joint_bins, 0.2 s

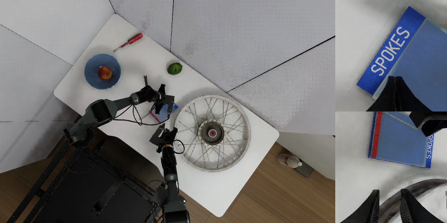R joints 41 96 -44 -8 10 -44, 280 -53 120, 40 37 -84, 90 -2 43, 19. L joints -27 131 -88 -20 38 53, 414 53 30, 14 -30 -94, -91 -42 0, 0. Camera 319 -30 1371, 4 3 -100, 60 -80 0

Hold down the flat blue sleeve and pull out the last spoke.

143 149 94 117 163 105 48 128 128 128 128 128 128 0
